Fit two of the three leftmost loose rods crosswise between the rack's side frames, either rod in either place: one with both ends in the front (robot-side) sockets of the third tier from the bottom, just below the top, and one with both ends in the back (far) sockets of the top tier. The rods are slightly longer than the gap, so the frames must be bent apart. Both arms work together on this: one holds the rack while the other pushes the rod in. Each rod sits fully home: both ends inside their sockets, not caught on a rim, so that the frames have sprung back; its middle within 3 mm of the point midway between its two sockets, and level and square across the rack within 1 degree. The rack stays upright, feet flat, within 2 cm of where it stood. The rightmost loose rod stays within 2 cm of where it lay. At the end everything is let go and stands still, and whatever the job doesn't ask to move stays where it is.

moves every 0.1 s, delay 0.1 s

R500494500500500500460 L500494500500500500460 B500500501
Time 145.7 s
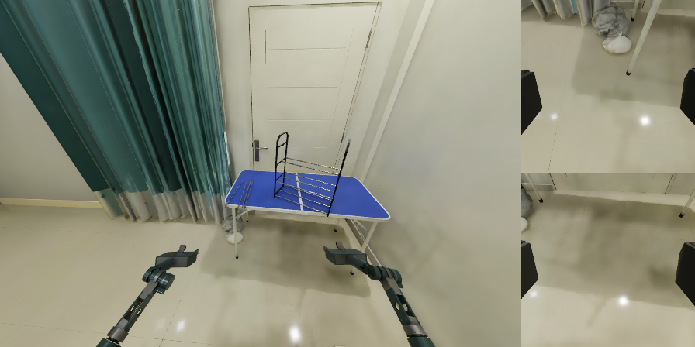C528 R599689380497564576600502501069e606650238 L401694378502567574600497499070e393650239 E500528

R499490500499499500460 L498486502500500501460
R500487500500500500481 L498484503501500500472
R500487500500500500495 L498484502501500500488
R499488500 L497484502500500501495
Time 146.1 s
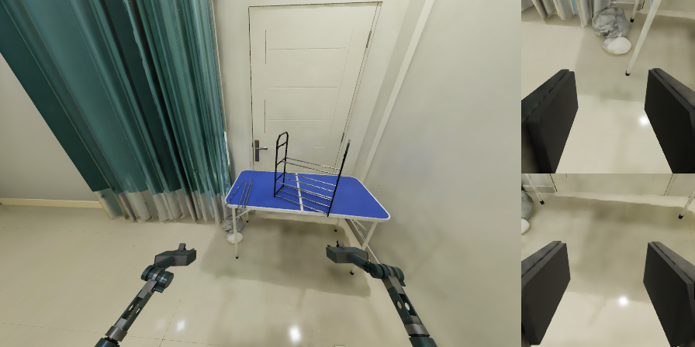C528 R599684379497565576600502501041e606650239 L402689377502567574600497500035e392650239 E500528

R500488501 L497484502
R499489501 L498485503
R499495501 L498491503
L498496502
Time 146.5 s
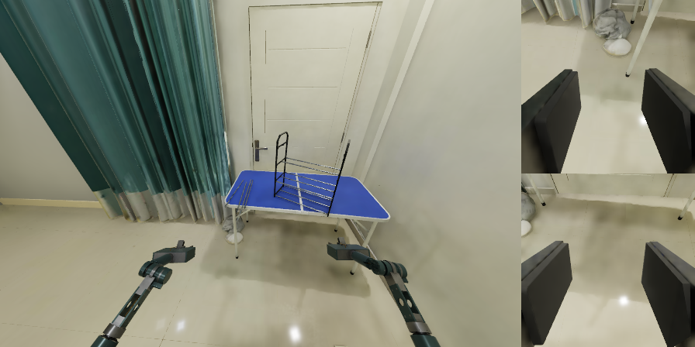C528 R599680379497564576600503501040e606650239 L402684378502568574600497500034e392650240 E500528

L497498502
L497498502
L498498502
L498499502
L499499502
hold
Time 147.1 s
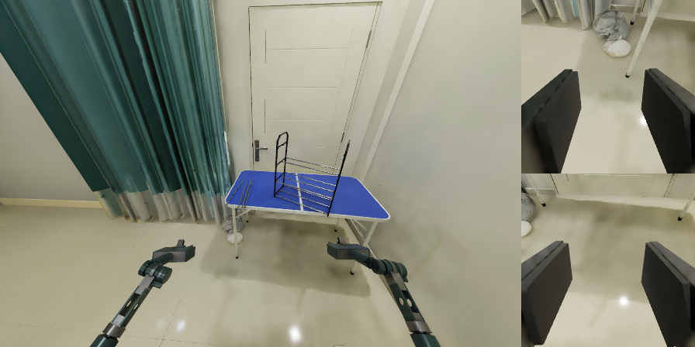C528 R599680379497565576600503501040e606650240 L402684378502567574600497500034e392650240 E500528

hold
hold
L497501501e494499502
L490503503497500499500e481497508
L479505506494499498500e464493517
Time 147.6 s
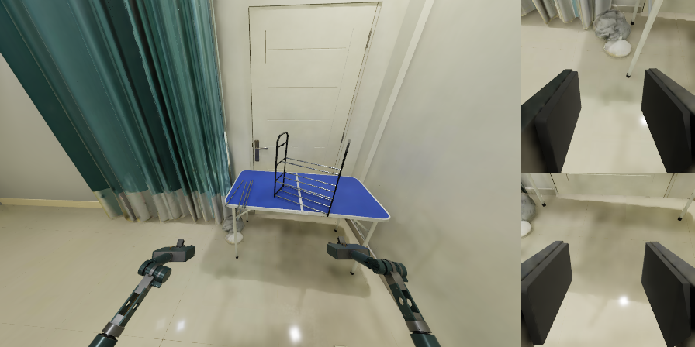C528 R599680380497565576600503501040e606650240 L399685379503570572600496500034e384648244 E500528

L465504509492498498500e449486524
L450501509490496499500e439478529
L436495508488493500500e433468532
L425487505488491501500e432459531
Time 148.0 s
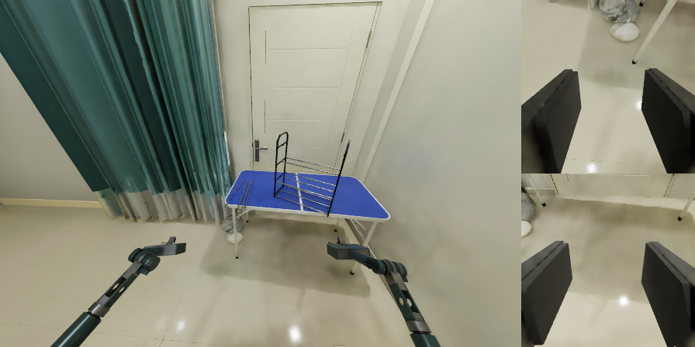C528 R599680380497565576600503501040e606650240 L381686381501579561600493507034e365639253 E500528

L418477502488488502500e434451528
L416470498489485502500e440446524
L420463496491485502500e449445518
L430463493492486501500e460450512
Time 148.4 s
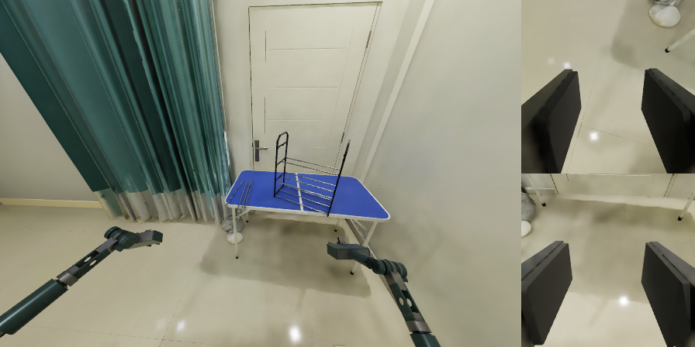C528 R599680380497565576600503501040e606650240 L345674380489589544595497530034e340619263 E500528

L446468493495489501500e472461507
L468479496498493501500e484476503
L488492498e494491502
L498498500
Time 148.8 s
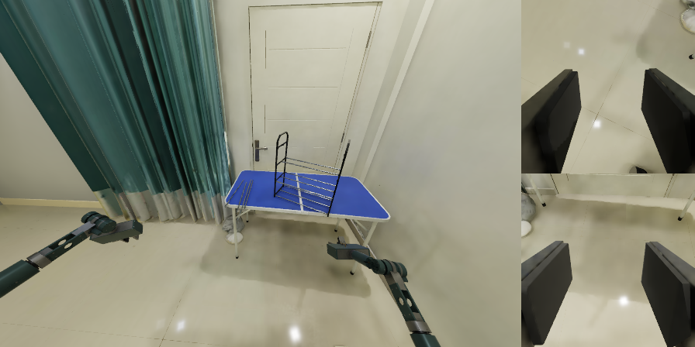C528 R599680380497565576600503501040e606650240 L333667378484590540592500538034e332608265 E500528

hold
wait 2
R497498501501499500500e500500500
R487493504503496500500e500500500
R474485509506493501500e499500501
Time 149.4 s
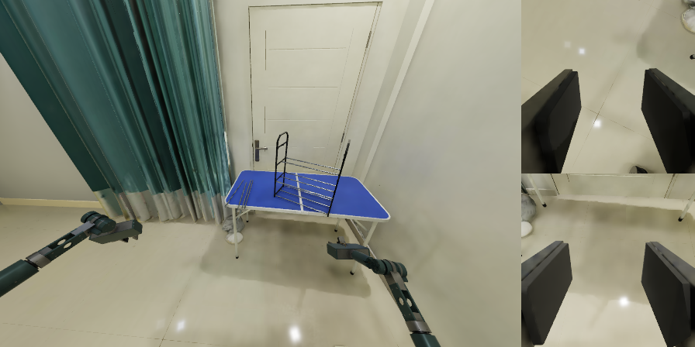C528 R596678381494562578600503505040e606650240 L333666378484590540592500538034e331608265 E500528

R461477512510490502500e498500501
R451469513513488503500e498500501
R443461512515486503500e497500501
R438452510518486504500e497500502
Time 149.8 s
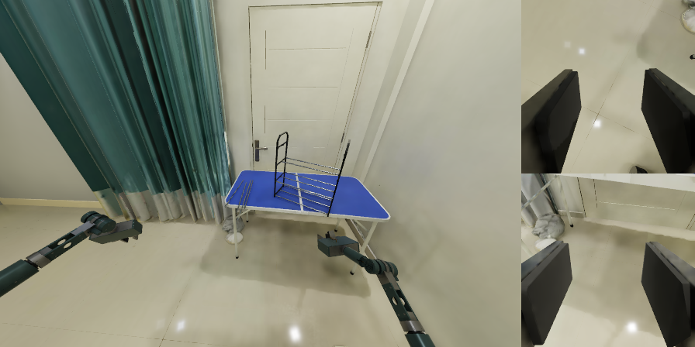C528 R574663387476544587597504524040e605650240 L333666378484590540592500538034e331608265 E500528

R435444506521487506500e497500501
R436438501522488506500e496500502
R441434496522490507500e496500503
R447432491522493508500e496499503
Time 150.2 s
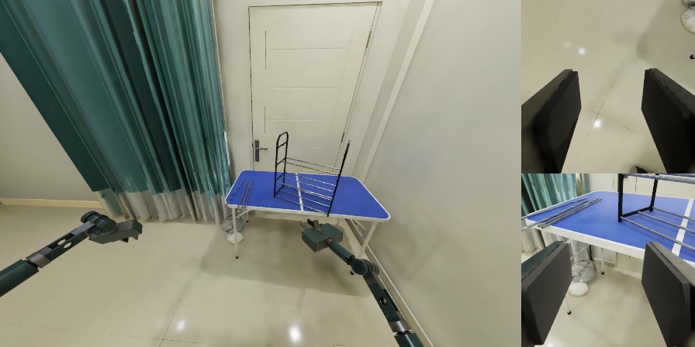C528 R551639387461515591592502539040e604650241 L333666378484590540592500538034e331608265 E500528

R456432488521497509500e496499503
R466436485519500510500e496499503
R476443484517503511500e497499503
R485453485513506510500e497499504
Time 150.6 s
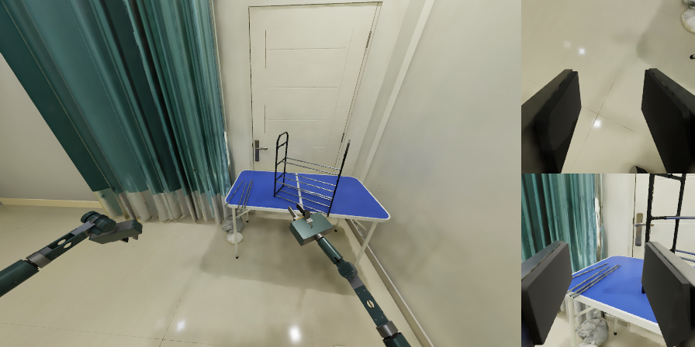C528 R536608381463478591592504538040e602649243 L333666378484590540592500538034e331608265 E500528

R492465486507508509500e494499503
R498478488503509508500e495499503
R499492490499510506500e497499504
R500505492494510504500e498499504
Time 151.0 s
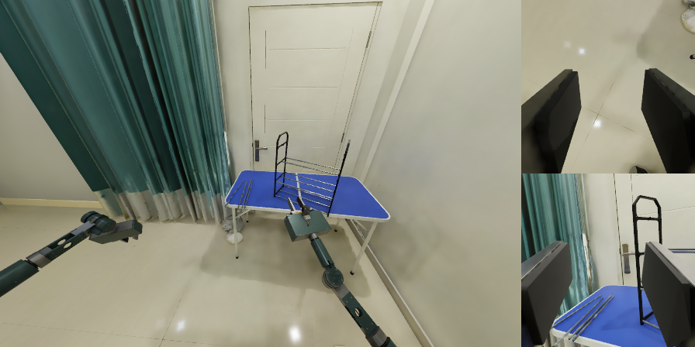C528 R537600377478472594596512526040e601649244 L333666378484590540592500538034e331608265 E500528

R498516491490509502500e498499504
R496526490488508500500e498499504
R493533489486506497500e499499504
R490537487484504495500e499499504
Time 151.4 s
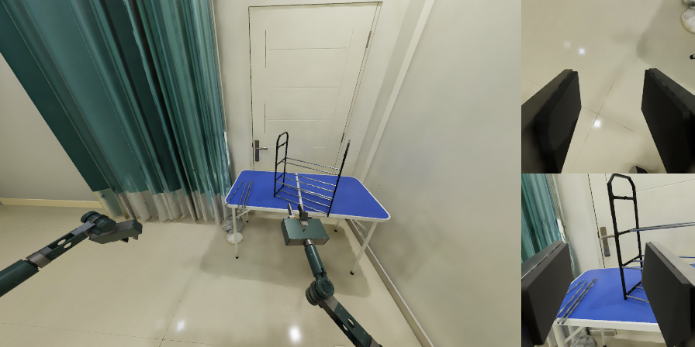C528 R536611373491490599598515510040e600648246 L333666378484590540592500538034e331608265 E500528

R488539485484502494500e499499503
R488538483485501493500e499499503
R488535482486500492500e499499503
R489531483488498493500e500499502
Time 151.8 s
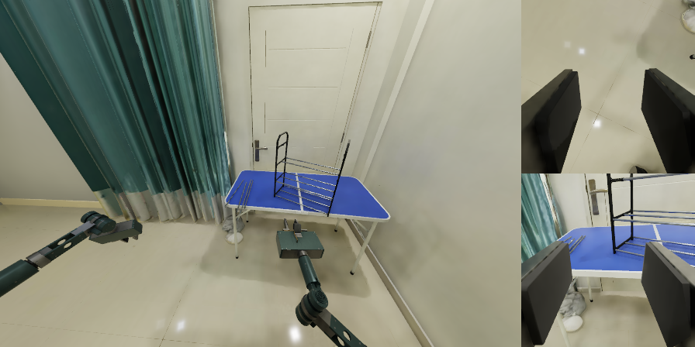C528 R531630366494517598600506506040e600648247 L333666378484590540592500538034e331608265 E500528

R491525485490498494500e500500501
R494518488493499495500e499500502
R496510493496499498500e500500501
R498504498e500500501
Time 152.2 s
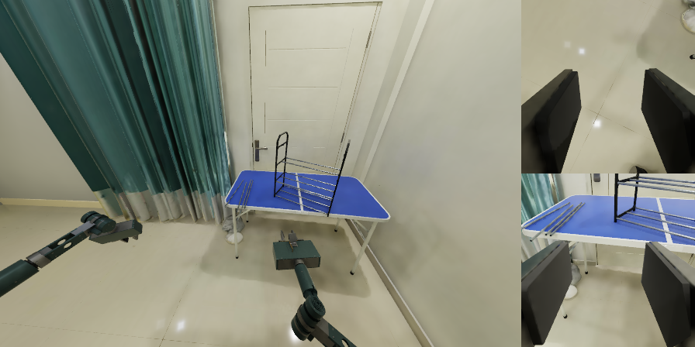C528 R529637362493526596600501507040e600648248 L333666378484590540592500538034e331608265 E500528

hold
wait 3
B505501496
B509503491
B514504487
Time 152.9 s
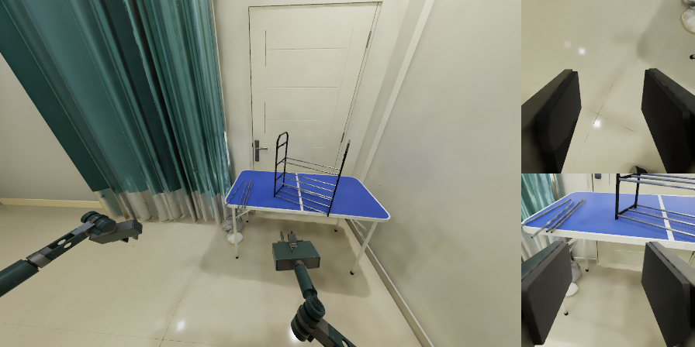C528 R529637363493526596600501507040e600648248 L333666380484590540593500538034e331608268 E500528

B517506485
B518506484
B519506483
B519506483
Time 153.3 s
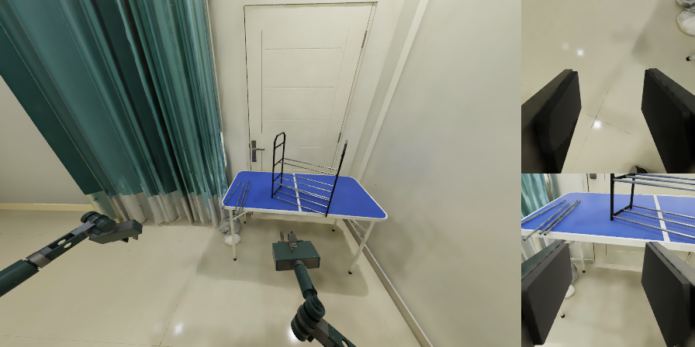C528 R530634365494526596600501506040e601645250 L334663383484590540593500538034e332605270 E500528

B519506483
B519506483
B518506483
B518506484
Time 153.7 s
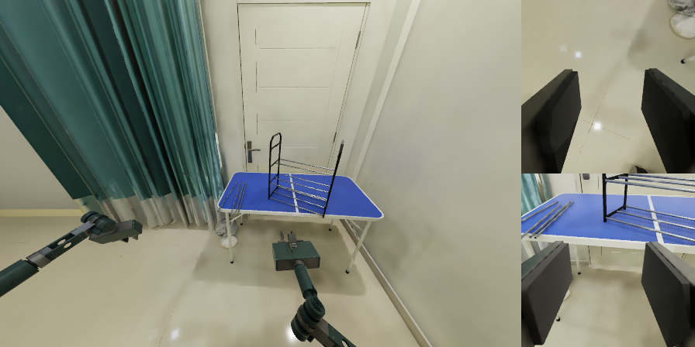C529 R529639362493526596600501507040e600650248 L333669379484590540592500538034e331610266 E500528

B518507484
B518507483
B518507483
B518506483
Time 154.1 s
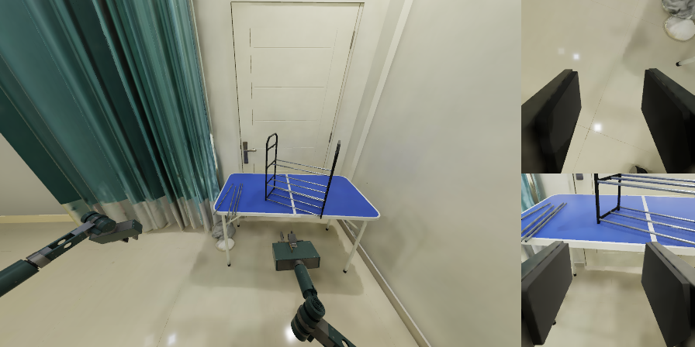C528 R527636362494526596600501506040e597647247 L332665382484590540593500537034e329607269 E500528

B519506483
B519506484
B519506484
B518506484
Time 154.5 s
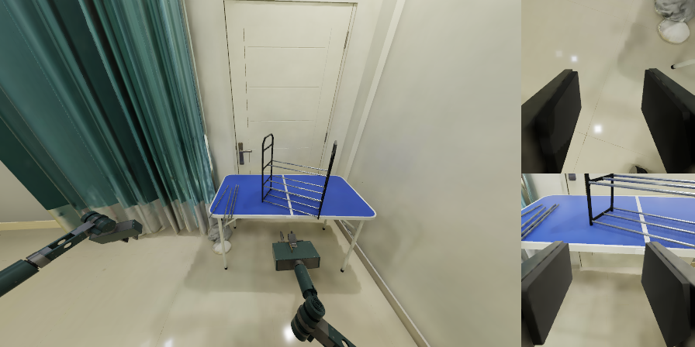C527 R529634364494526596600501506040e600646249 L334664382484590540593500537034e331606269 E500528

B518506483
B518507483
B518507483
B518507483
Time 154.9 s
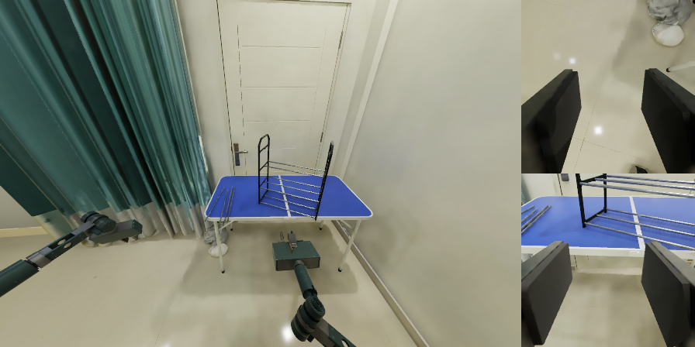C529 R528638359495526596600501505040e597649244 L332668380485590540593500536034e329610267 E500528

B518506483
B518506483
B519506483
B519506484
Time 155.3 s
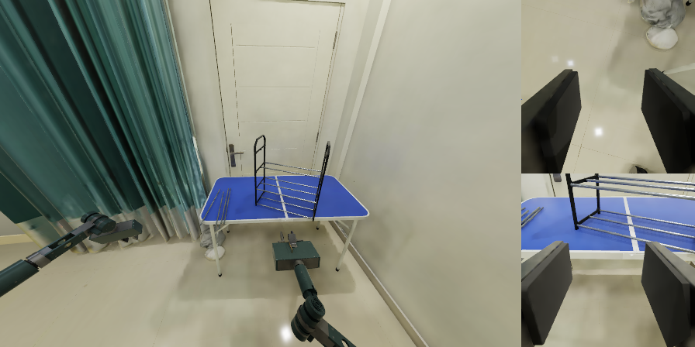C529 R530637362493526596600501507040e602648248 L335667378484590540592500538034e333608266 E500528

B519507484
B518507483
B518507483
B518506483
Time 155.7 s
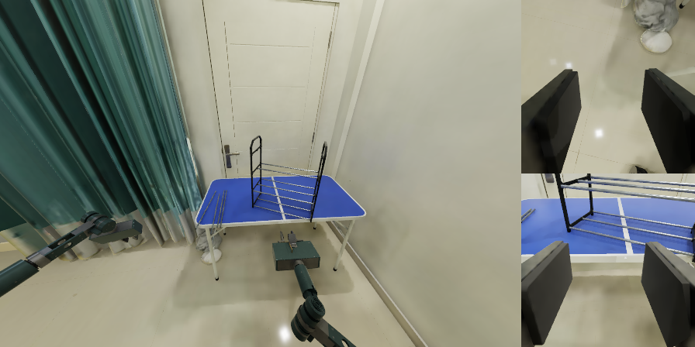C528 R528635362493526596600501507040e600646248 L332665378484590539592500538034e331606265 E500528

B518506483
B518506484
B518506484
B518507483
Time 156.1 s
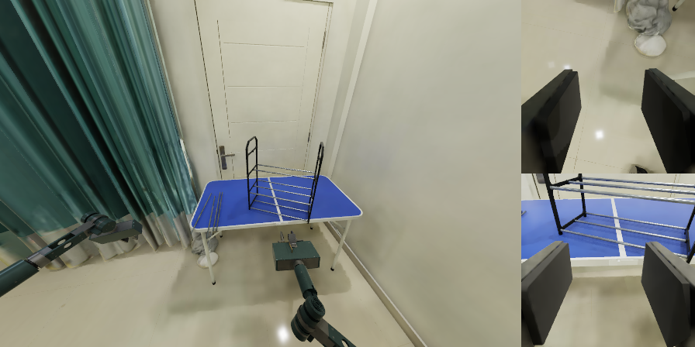C528 R533635363494526596600501506040e603646248 L337664382484590540593500537034e335606269 E500528

B518507483
B518507483
B519506483
B519506484
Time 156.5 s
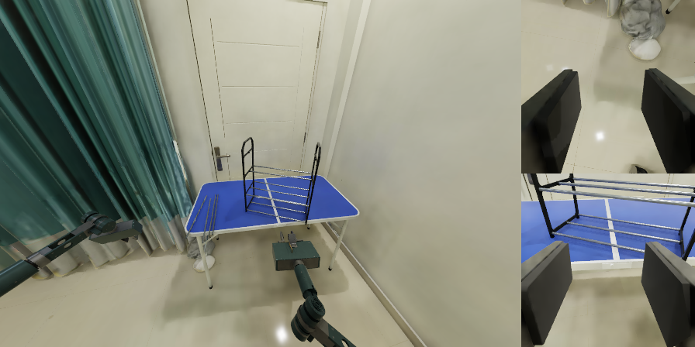C528 R531636363493526596600501507040e603647249 L335665379484590539592500538034e334607266 E500528

B519506484
B518506484
B518506483
B518506483
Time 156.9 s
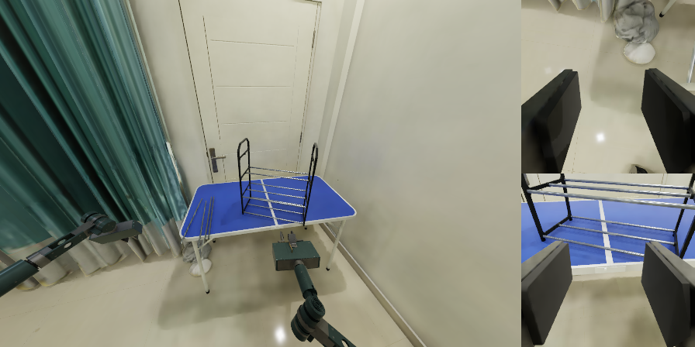C528 R529635362494526596600501506040e600646247 L333665379484590540593500538034e331607267 E500528

B518506483
B518506483
B518506483
B518506483
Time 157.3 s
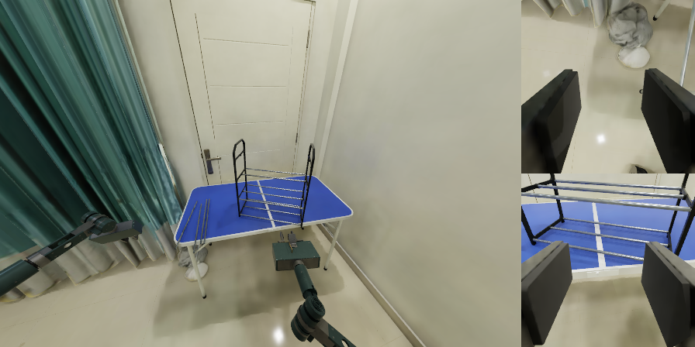C528 R530638362493526596600501507040e602649248 L334668378484590539592500538034e333609265 E500528

B519506483
B519506483
B519506483
B519505484
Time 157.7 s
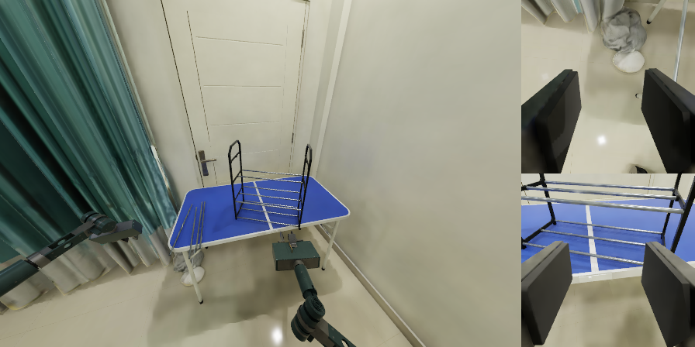C528 R526639364494526596600501506040e596650249 L330668382484590540593500537034e328610269 E500528

B518505484
B518505484
B518505483
B519505483
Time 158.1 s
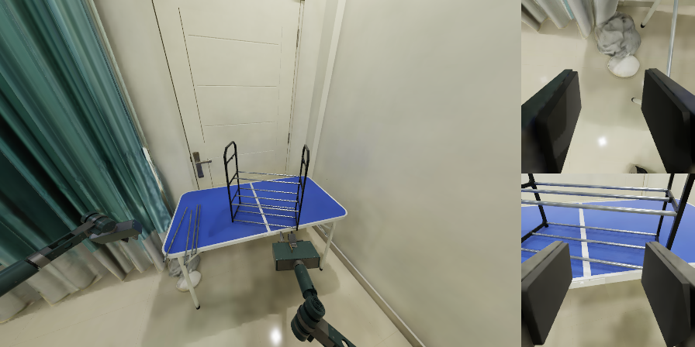C529 R531638363493526596600501507040e602649248 L335668380484590540593500538034e334610267 E500528

B519505483
B519505483
B519505483
B519505483
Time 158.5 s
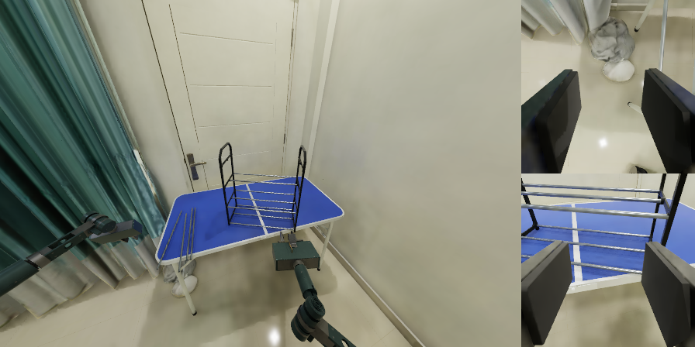C528 R534632361493526596600501507040e605643247 L338662379484590540593500538034e336604266 E500528

B519506484
B519506483
B518506484
B518505483
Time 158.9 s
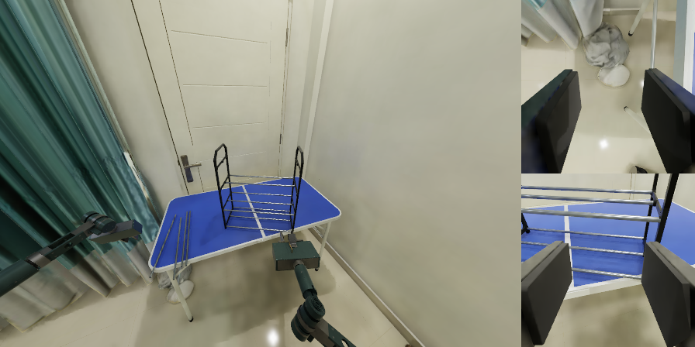C528 R529635363494526596600501506040e600646248 L334665381484590540593500538034e332606268 E500528

B518505483
B519505483
B519505483
B519505483
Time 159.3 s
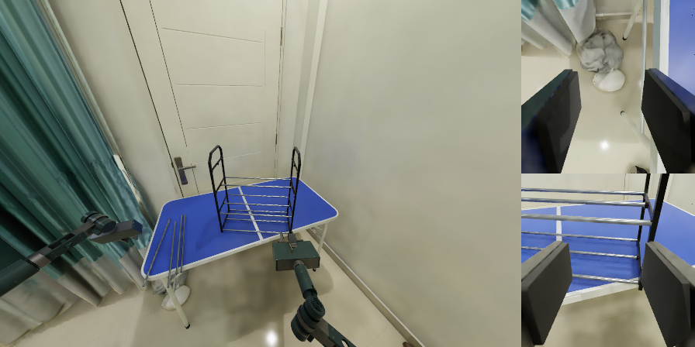C529 R531633360494526596600501506040e601644245 L335663378484590540593500537034e333604265 E500528

B519505483
B519505484
B518506484
B518506484
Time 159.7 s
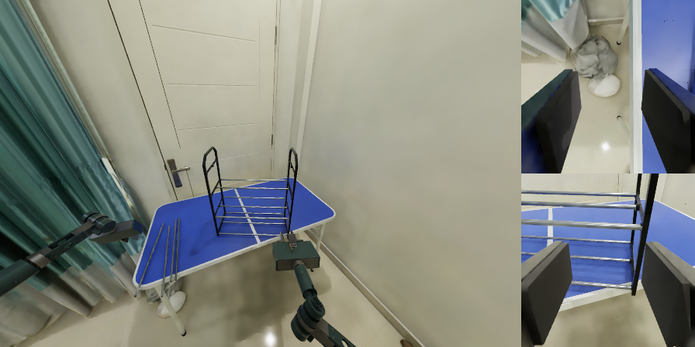C528 R530634364494526596600501506040e601645249 L335663382484590540593500537034e332605269 E500528

B518506483
B519505483
B519505483
B519505483
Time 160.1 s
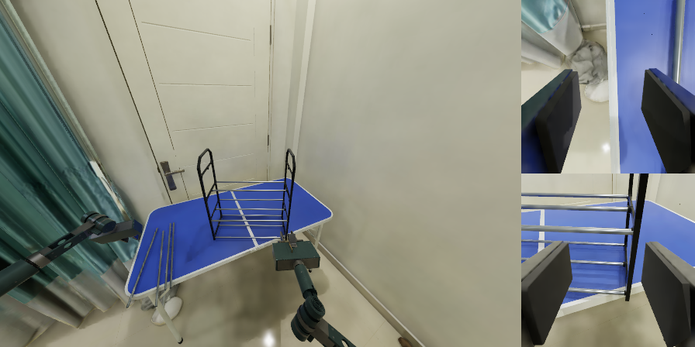C528 R531633362493526596600501507040e603644248 L336663378484590539592500538034e335604265 E500528

B519505483
B519505483
B519506483
B519506483
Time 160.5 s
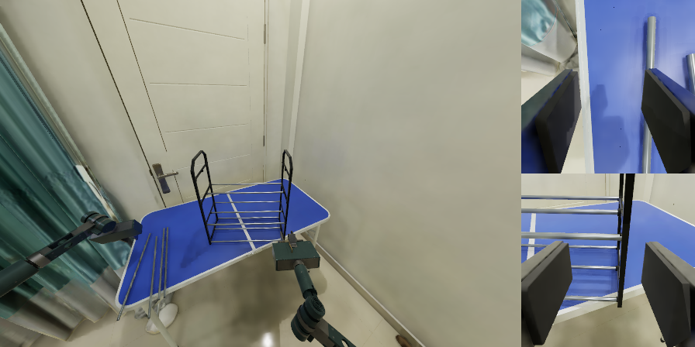C528 R530635363493526596600501507040e602646249 L334664379484590539592500538034e333606266 E500528

B514504488
B509503493
hold
hold
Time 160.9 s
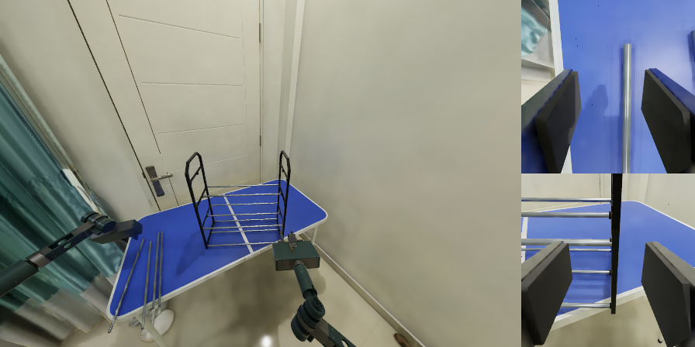C528 R529638357492526596600501508040e602649244 L333668372483590539592500539034e333609259 E500528

hold
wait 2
L501513505e505505505
L505536514499501500500e514513512
L507540515e516515514
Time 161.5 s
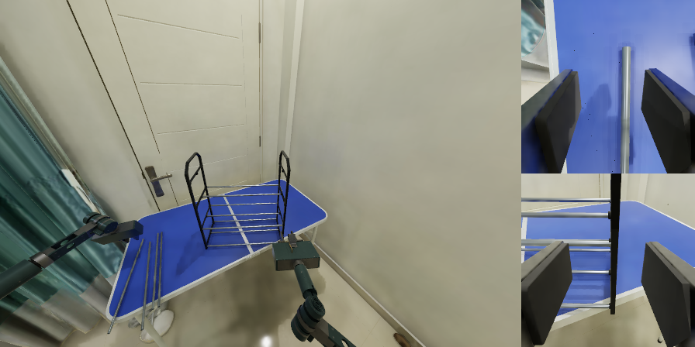C528 R529638357492526596600501508040e602649244 L333675374483591539592500540034e335611260 E500528

L506520508e509508507
L502504502
hold
hold
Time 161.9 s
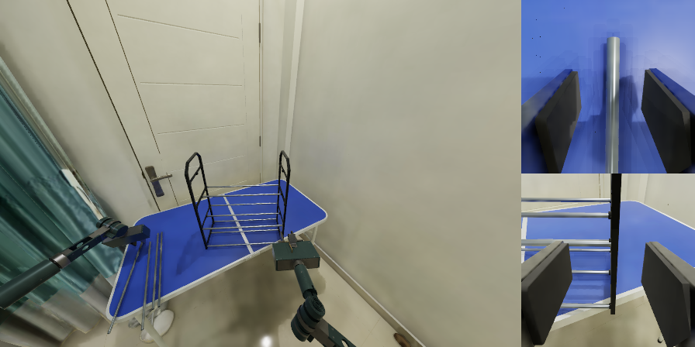C528 R529638357492526596600501508040e602649244 L335681376484591538592500539034e338614263 E500528

hold
L500501501500501500484
L500502503500502500484
L500502503501501500493
L500502502
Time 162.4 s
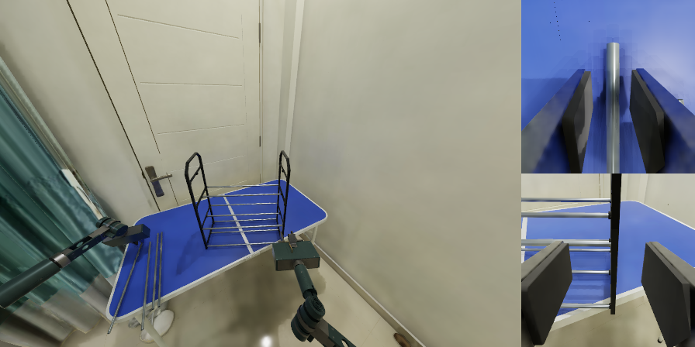C528 R529638357492526596600501508040e602649244 L335680377485591539593500538019e338614263 E500528

L500503502500501500500
L500503502
L500503501
L500504501
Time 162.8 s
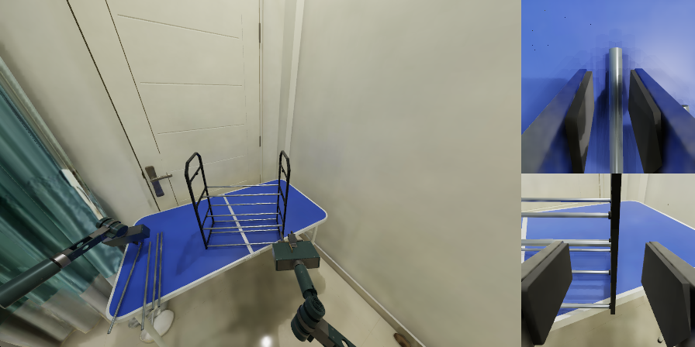C528 R529638357492526596600501508040e602649244 L334681377484591539593500537019e338614264 E500528

L500504500
hold
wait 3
L500502501
L500503501
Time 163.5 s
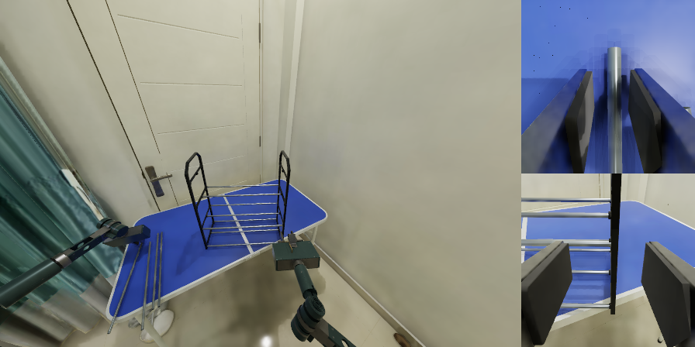C528 R529638357492526596600501508040e602649244 L334683377485591539593500537019e339614264 E500528

L500504500
L500502500
hold
hold
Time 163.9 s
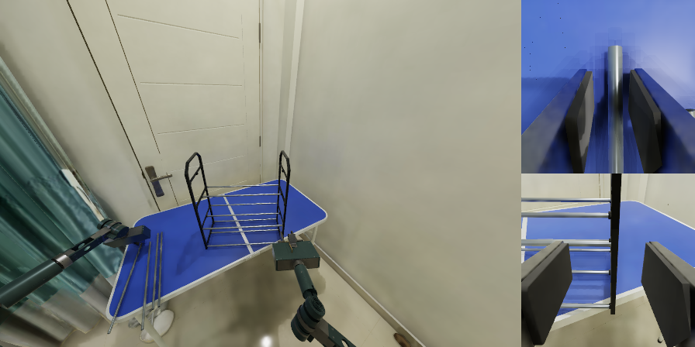C528 R529638357492526596600501508040e602649244 L335683378485591539593500537019e339615264 E500528

hold
L501502500
L501504500
L500504500
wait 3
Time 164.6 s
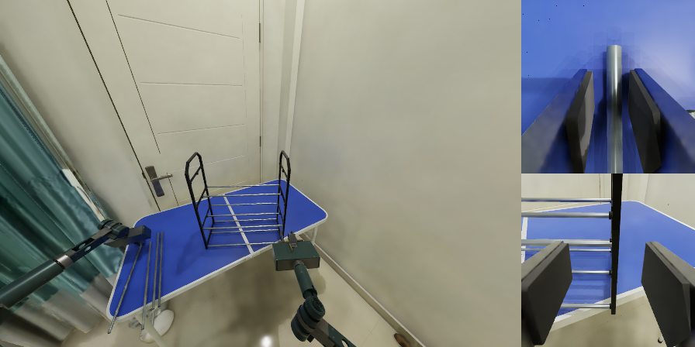C528 R529638357492526596600501508040e602649244 L335684378485590540593499537019e339615264 E500528

hold
L500499500500500500482
L500498500499501500482
L500499500499500500494
L500499500500500500494
